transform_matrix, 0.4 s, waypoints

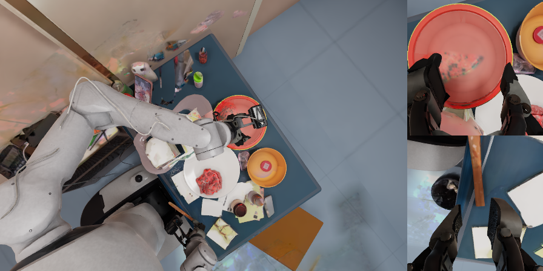R 142 -115 51, -4 14 -99, 97 24 -1, 31. L 534 110 215, 60 -17 -78, -28 -96 0, 64. Camera 371 137 951, 4 5 -100, 81 -58 0
right matrix: -0.235 0.971 -0.042 0.142 0.961 0.238 0.139 -0.115 0.145 -0.007 -0.989 0.051; gripper: 0.031
left matrix: 0.752 -0.284 0.596 0.534 -0.225 -0.959 -0.173 0.110 0.620 -0.004 -0.785 0.215; gripper: 0.064

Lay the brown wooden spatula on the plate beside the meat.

right matrix: -0.297 0.954 -0.031 0.143 0.951 0.298 0.086 -0.102 0.091 -0.004 -0.996 0.051; gripper: 0.030
left matrix: 0.751 -0.284 0.595 0.534 -0.225 -0.959 -0.173 0.110 0.620 -0.004 -0.785 0.215; gripper: 0.065
